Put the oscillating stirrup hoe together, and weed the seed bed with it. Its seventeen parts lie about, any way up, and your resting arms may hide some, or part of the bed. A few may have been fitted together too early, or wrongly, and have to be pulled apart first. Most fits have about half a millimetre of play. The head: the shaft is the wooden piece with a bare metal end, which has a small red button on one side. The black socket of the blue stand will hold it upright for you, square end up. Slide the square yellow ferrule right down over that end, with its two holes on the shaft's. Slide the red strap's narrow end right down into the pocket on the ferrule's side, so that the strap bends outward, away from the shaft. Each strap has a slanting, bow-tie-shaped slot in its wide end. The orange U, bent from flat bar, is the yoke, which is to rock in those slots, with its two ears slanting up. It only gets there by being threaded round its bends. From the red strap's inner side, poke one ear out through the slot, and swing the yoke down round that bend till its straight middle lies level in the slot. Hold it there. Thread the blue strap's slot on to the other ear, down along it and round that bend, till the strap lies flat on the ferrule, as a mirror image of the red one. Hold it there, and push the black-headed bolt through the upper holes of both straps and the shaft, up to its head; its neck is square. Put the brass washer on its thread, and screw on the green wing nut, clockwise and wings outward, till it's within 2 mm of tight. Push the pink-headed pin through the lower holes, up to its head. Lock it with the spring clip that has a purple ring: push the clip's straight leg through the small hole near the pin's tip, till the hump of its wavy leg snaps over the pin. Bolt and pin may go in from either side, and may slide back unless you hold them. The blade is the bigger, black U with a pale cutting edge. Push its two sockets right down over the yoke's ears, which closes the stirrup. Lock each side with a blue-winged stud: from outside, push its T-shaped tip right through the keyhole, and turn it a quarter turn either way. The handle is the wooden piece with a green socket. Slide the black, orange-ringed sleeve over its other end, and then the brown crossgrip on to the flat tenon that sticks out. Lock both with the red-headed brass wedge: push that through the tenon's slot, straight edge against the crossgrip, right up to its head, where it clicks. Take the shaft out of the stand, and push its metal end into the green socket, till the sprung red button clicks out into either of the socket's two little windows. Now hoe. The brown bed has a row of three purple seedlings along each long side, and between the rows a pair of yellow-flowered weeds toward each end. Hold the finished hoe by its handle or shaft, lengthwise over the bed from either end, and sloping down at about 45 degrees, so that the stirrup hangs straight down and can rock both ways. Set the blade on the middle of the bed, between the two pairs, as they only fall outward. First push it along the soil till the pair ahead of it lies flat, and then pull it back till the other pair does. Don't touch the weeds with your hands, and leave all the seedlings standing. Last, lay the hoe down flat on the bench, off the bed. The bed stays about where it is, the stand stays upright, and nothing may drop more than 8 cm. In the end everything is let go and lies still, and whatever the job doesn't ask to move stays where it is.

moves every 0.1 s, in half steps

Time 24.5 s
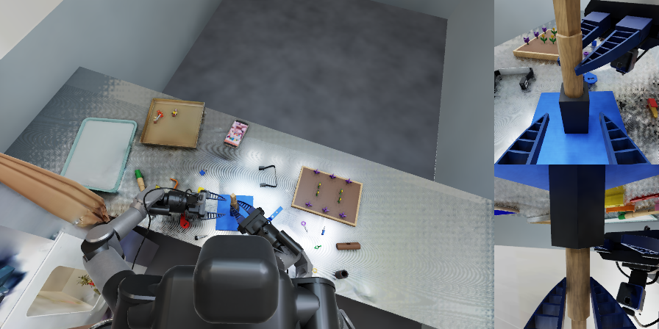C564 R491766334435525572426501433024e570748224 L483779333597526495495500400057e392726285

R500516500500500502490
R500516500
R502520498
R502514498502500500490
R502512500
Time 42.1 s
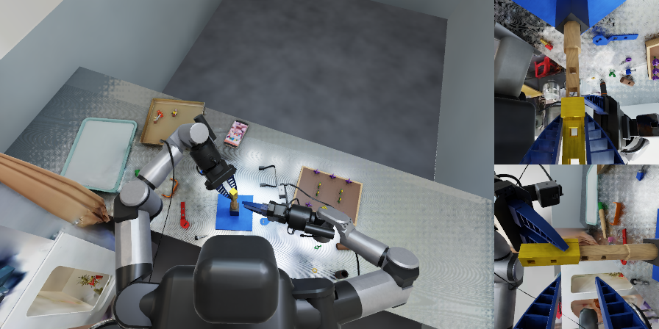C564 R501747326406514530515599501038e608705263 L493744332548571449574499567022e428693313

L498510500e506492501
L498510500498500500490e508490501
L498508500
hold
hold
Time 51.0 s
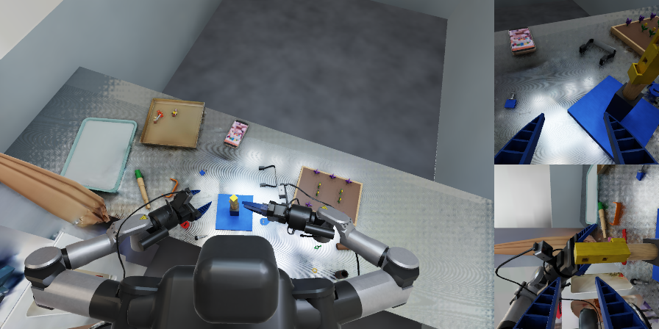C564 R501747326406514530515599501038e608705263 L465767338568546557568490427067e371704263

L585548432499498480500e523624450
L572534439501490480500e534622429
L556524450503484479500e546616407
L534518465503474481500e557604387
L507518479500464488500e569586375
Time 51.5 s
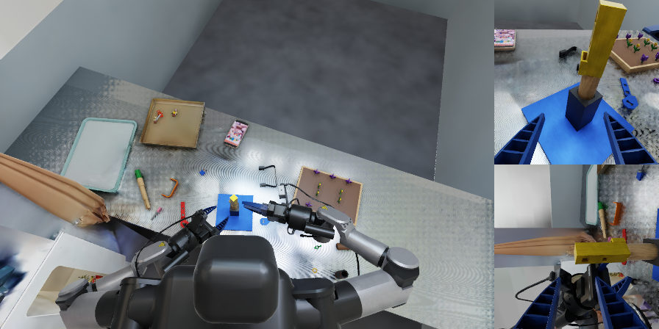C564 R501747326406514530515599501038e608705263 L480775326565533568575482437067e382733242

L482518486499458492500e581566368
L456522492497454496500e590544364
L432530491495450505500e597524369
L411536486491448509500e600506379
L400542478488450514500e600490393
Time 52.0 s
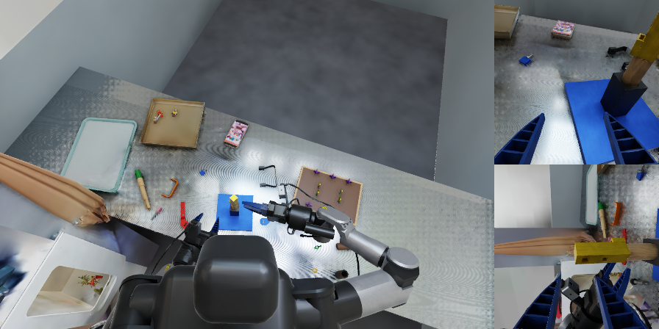C564 R501747326406514530515599501038e608705263 L465781323530536588595484474067e406742210

L395544470486454516500e596480410
L398540464484458518500e589474427
L405538459484464518500e579472443
L424530458488470514500e565474457
L443522466489478512500e546480471
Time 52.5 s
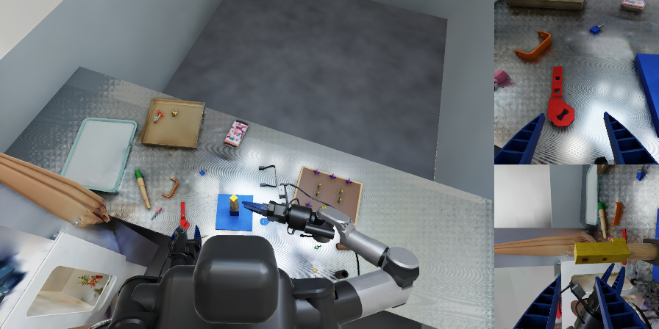C564 R501747326406514530515599501038e608705263 L442790314495548587600498507067e426736194

L467514478493488507500e526488484
L485504492496496503500e509494495
L496500499
hold
hold
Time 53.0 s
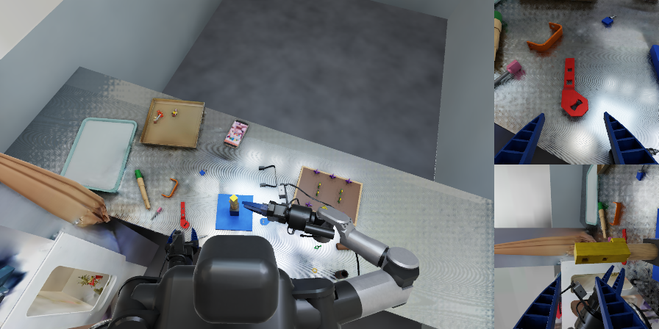C564 R501747326406514530515599501038e608705263 L439792312492551586600500510067e428735193

hold
L498508512502498500487
L497514525502498500487
L498514529502500502492e474528532
L499510524e466524529
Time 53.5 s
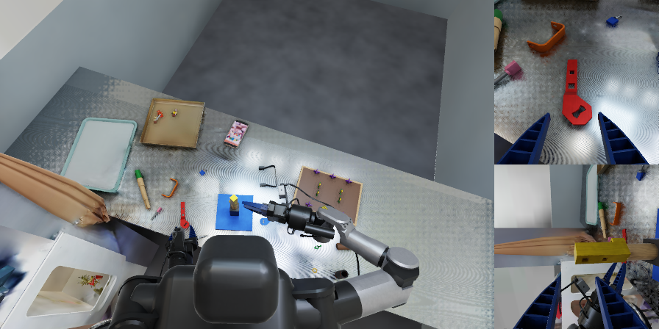C564 R501747326406514530515599501038e608705263 L438794316490550586599500512054e427739196

L504506516
L504504514
L500506512
L500506512e471510520
L499506510e467510521
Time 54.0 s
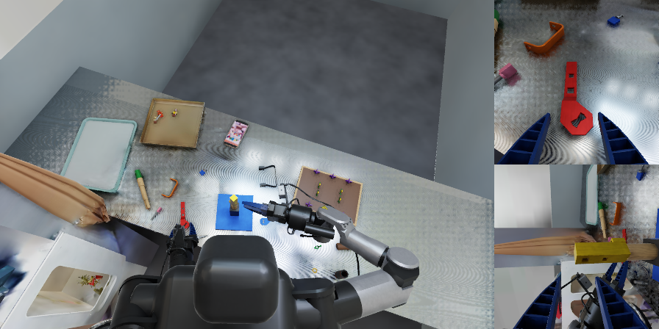C564 R501747326406514530515599501038e608705263 L438796319490550586599500512054e422742200

L504504512
L501504510
L499504508
L499502506e480504513
Le481502511
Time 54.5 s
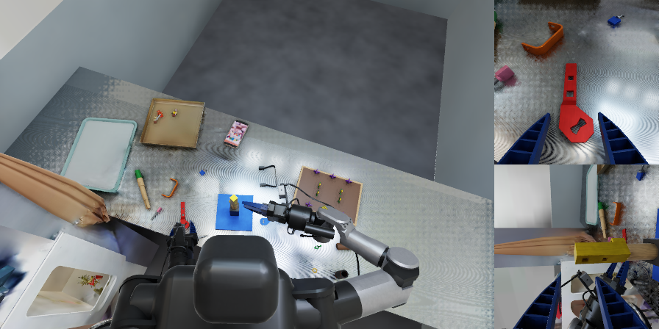C564 R501747326406514530515599501038e608705263 L438797321490550586599500511054e419743203

L504500501
hold
hold
L502500502500500500460
L502500502500500500460
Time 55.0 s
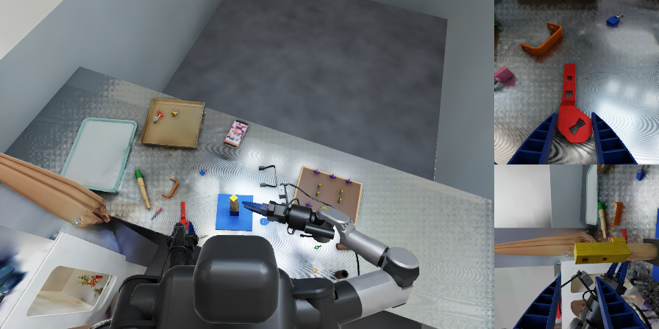C564 R501747326406514530515599501038e608705263 L438797321490550586599501511038e418743204

L502500502500500500461
L502500500500500500465
L500500500500502500464
L500500500500502500464
hold
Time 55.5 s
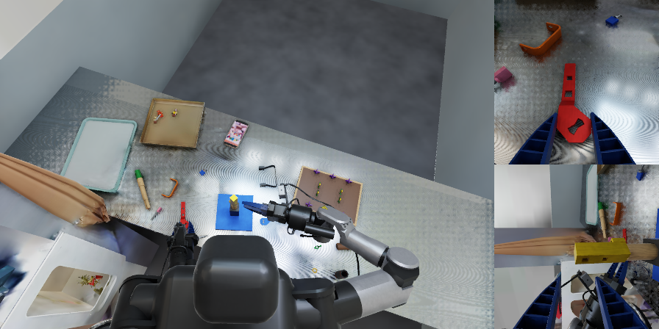C564 R501747326406514530515599501038e608705263 L438797321491550586599501510037e418743204

hold
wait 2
L498488500
L498476500500498500490
L498452500
L502438498
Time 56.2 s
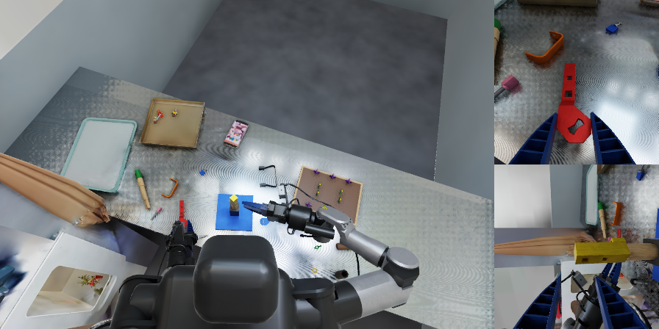C564 R501747326406514530515599501038e608705264 L438790321490550586599501511037e417742204

L502460498
L502490498
hold
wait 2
R502514498504492501500
R503528494510482503500
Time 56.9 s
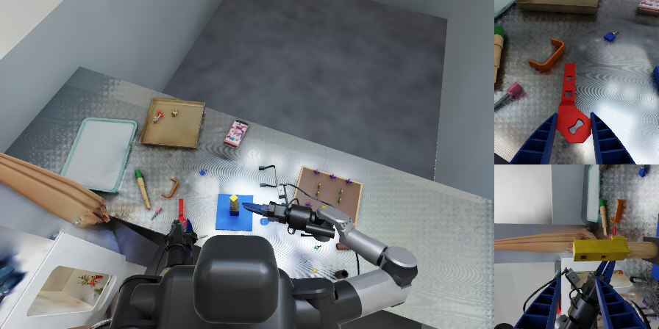C564 R501749325404512526514599504038e607707265 L438787321490550586599500511037e415742203

R507544495515476504500
R509550493515474506500
R508544497513478504500
R506532499508484503500
R503514504504492501500
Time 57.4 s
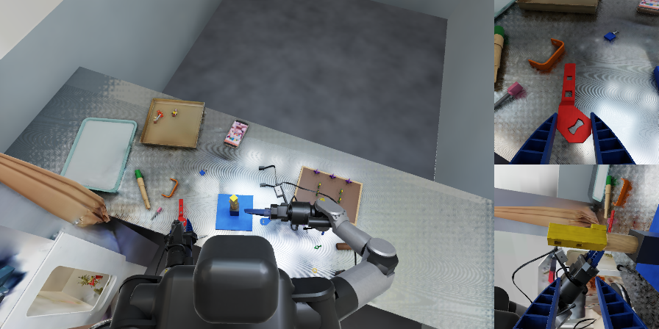C564 R502758323400506508507598517038e600716272 L438787321490550586599500511037e415742203

R501506504
hold
hold
hold
L483502508506502499490
L466506515512504496490
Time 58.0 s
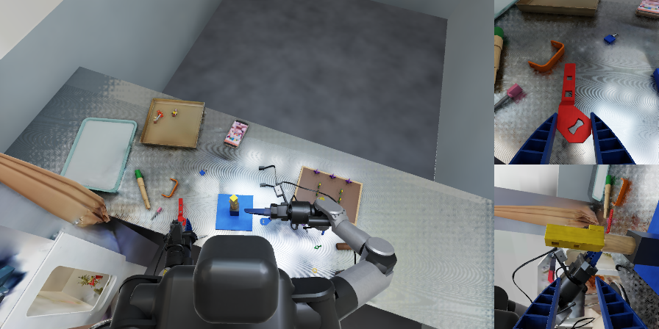C564 R502759323400506507507598517038e599717272 L436787322492547588599498510037e415742204

L469512539525506492490
L484514559537508487490
L503498578525510478490
L515478593514510472490e458538578
L533444594502510473490
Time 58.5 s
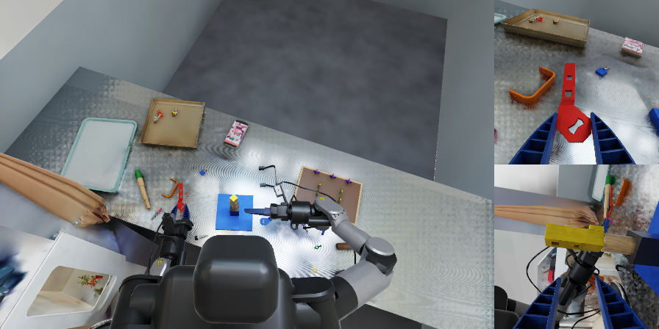C564 R502759323400506507507598517038e599717273 L436786339505530595597478502037e412746214

L543440577487508476490
L557428565479512479490
L558426556475510481490
L557420549471510484490
L556418543470510484490
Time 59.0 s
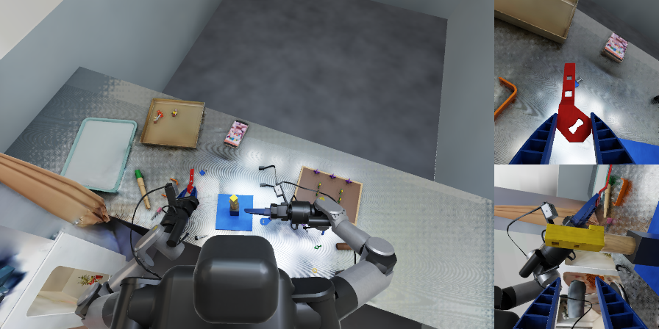C564 R502759323400506507507598517038e599717273 L448772353518552583592460505037e391742249

L554412541466508487490
L556412539462506487490
L562402538456504486490
L567400533447502485490
L572394524442500486490
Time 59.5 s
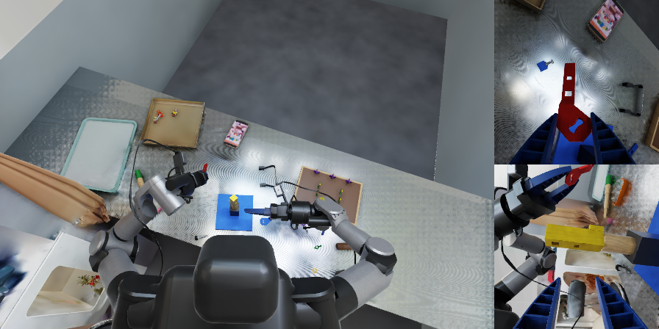C564 R502759323400506507507598517038e599717273 L462753359528582550587456524037e399727288

L573396514438498486490
L569406503440496488490
L564418493440494490490e573366577
L556432480441492494490e556360553
L545438478443488500490
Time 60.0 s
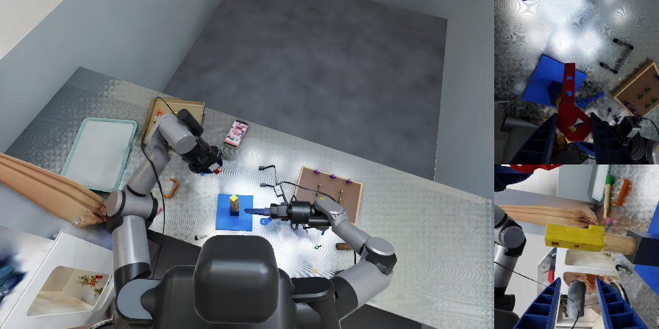C564 R502759323400506507507598517038e599717273 L478734356534594498581472552037e420698311

L540452466446488503490
L539460458450488503490
L525474462460488506490
L516484468471490508490
L512498472481494507490
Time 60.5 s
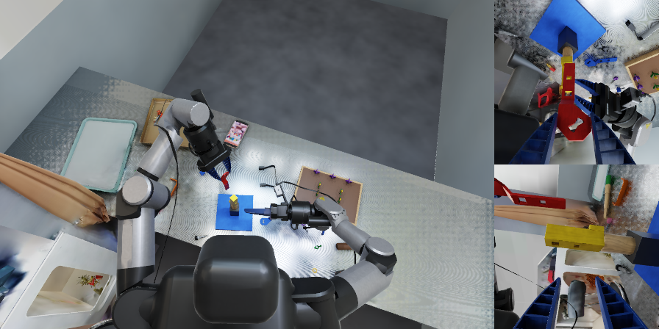C564 R502759323400506507507598517038e599717273 L485727345534588465575497566037e436679313

L511508476487496506490
L517526475492500503490
L521538477
L512526484
L503508494
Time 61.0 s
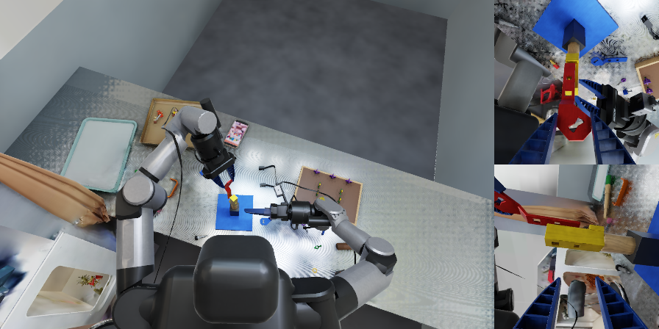C564 R502759323400506507507598517038e599717273 L488733340531587461575502566037e435680313

L504498499
L504498499
L504498499
L504498499
L504498499
L504498499
L504498499
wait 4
L502502498
L503506495
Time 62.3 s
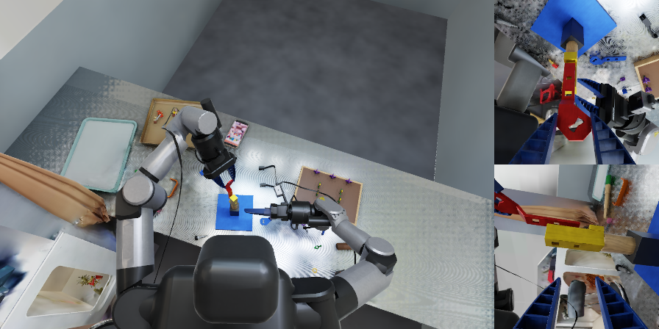C564 R502759323400506507507598517038e599717273 L489733340532587462575501566037e434680313

L503508495500498498490
L501510496
L499510494
L501508496e496488499
Le500486498
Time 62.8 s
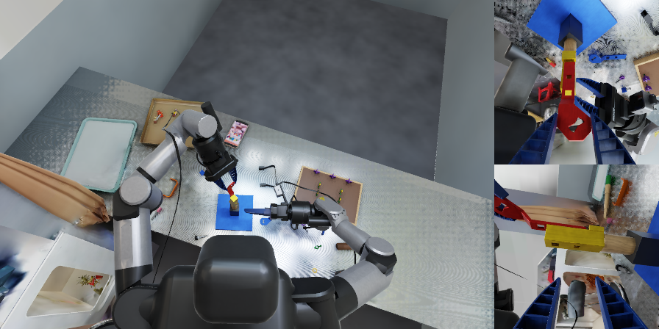C564 R502759323400506507507598517038e599717273 L490735339534586461575501567037e432681313

L494500503
L496500501
hold
hold
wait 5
L498500500498500498490
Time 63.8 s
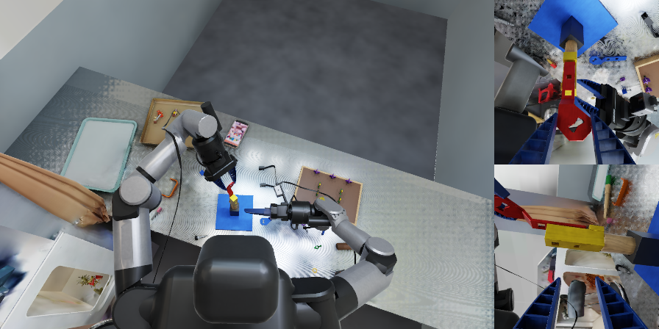C564 R502759323400506507507598517038e599717273 L490735339533586462575501567037e432680313

L498500500495502497490
hold
hold
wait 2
L502504498
L502506498
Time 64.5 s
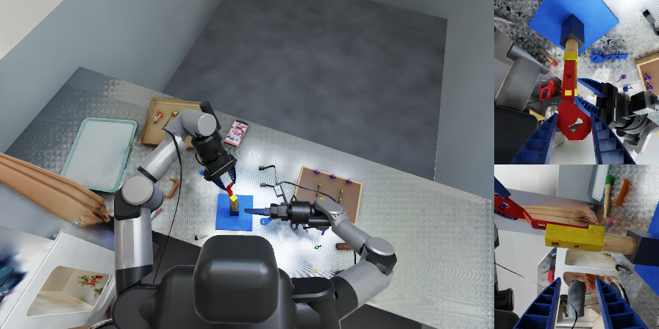C564 R502759323400506507507598517038e599717273 L489735339534585460575501566037e433680313

L502506498
L502506500
L500506500
L500508500
L500508500
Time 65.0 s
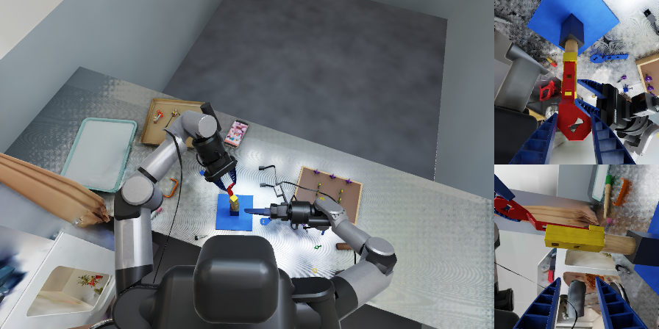C564 R502759323400506507507598517038e599717273 L490737339534585460575501566037e433681313

L500508500e498488498
L498506500e498486498
L496500503
hold
hold
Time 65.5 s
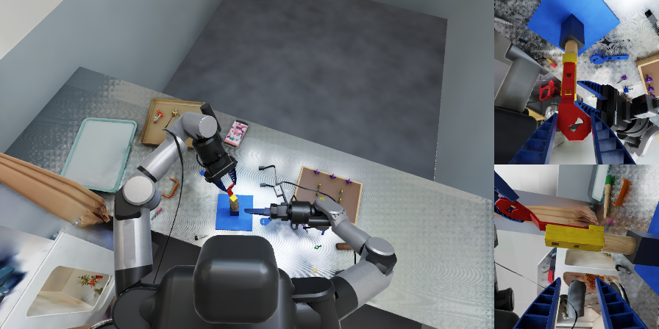C564 R502759323400506507507598517038e599717273 L490738339534585460575501566037e432680313

hold
L498504502
L498510500
L498512500502500500490
L498510500
L498510500
L498512500
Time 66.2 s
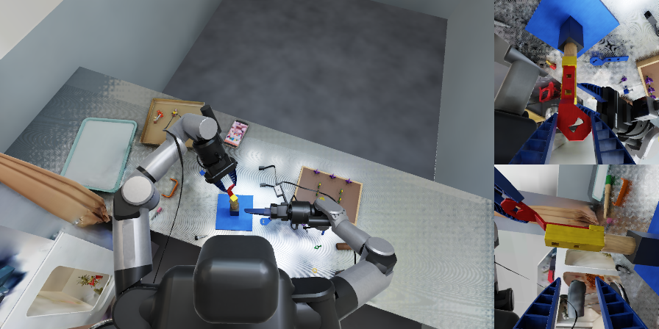C564 R502759323400506507507598517038e599717273 L490739339534585460575500566037e432680313

L496510501
L498506500
L498504502
hold
hold
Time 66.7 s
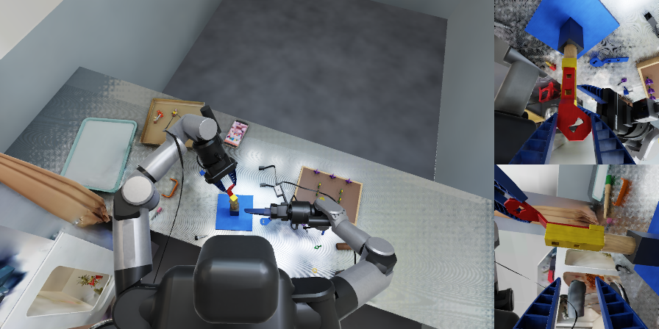C564 R502759323400506507507598517038e599717273 L490740339534585460575500566037e431681313

hold
hold
L500502500500500500514
L500498500500500500510
L500498500500500500508
hold
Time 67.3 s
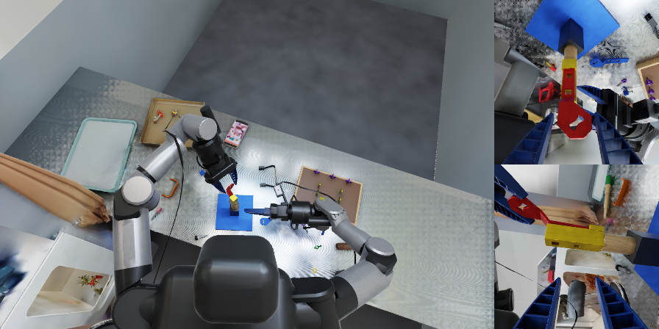C564 R502759323400506507507598517038e599717273 L490740339534585460575500566046e432681313

hold
hold
L498494502
L496490503
L495478509
L490468514
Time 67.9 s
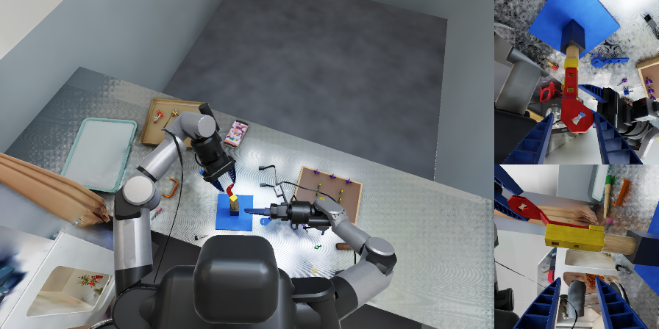C564 R502759323400506507507598517038e599717273 L488738340534585460575501566046e433680313

L492466515
L492468515
L497480508
L503492504
hold
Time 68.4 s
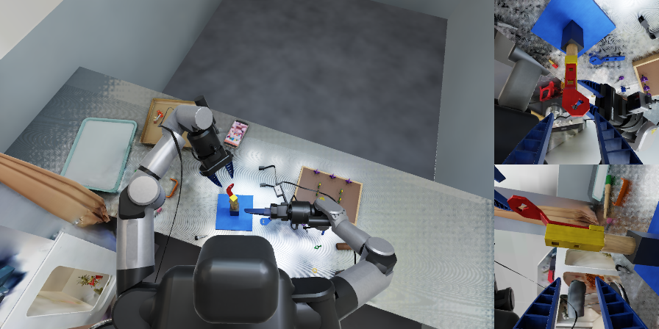C564 R502759323400506507507598517038e599717273 L486733343534585460575501566046e436678313

hold
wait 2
R520504499513488494500
R538510499525476490500
R544516510536466485500
R538522509546456480500
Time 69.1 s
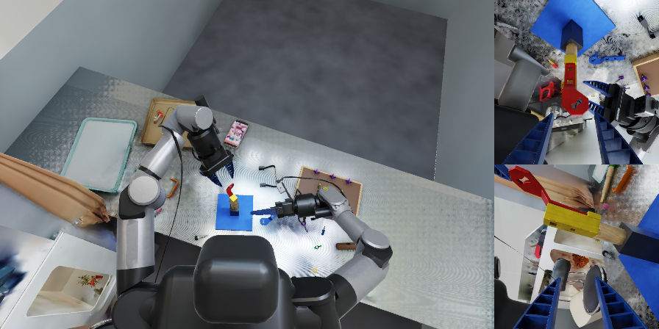C564 R510762322402515488510591539038e595715280 L487733343534585460575500566046e437678313

R534520513548454481500
R532520514548454481500
R526520515542460482500
R520514513536464485500
R523518509540460482505
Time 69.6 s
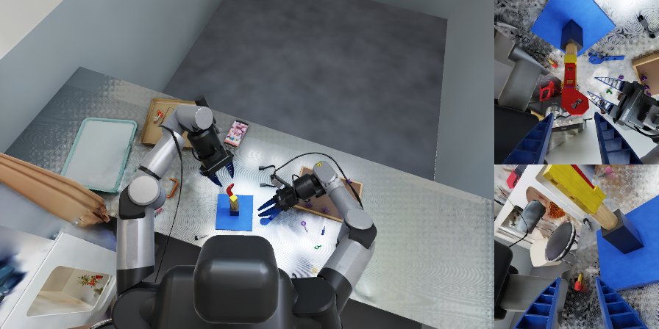C564 R517768324417541462499567574039e585709294 L487733343534585460575500566046e437678313

R527522506544456480505
R527524508546454480505
R527526506546452480500
R525524507548452481500
R525524509548452481500
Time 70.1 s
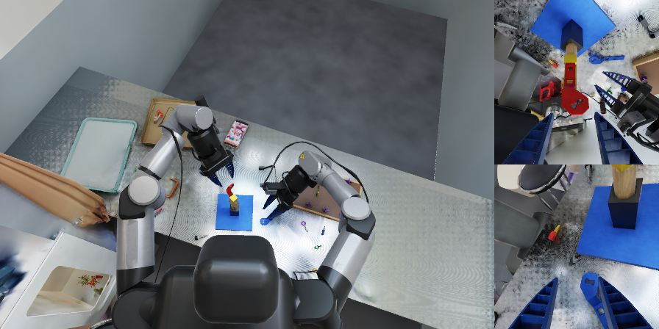C564 R525776325446573457472533590045e582698300 L487733343534585460575500566046e437678313

R523524507546452481500e508446503
R521526505546452481500e512446498
R527532502548450479500
R522532501546450481500
R514532496534462485500
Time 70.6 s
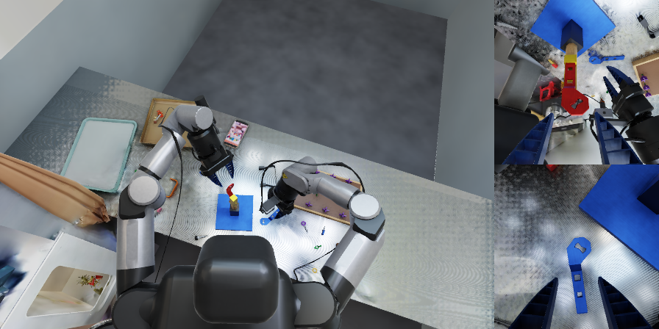C564 R532784328477594477437504578045e585687299 L487733343534585460575500566046e437678313

R507534493525472490500
R503522494514486496500
R499506494
hold
hold
hold
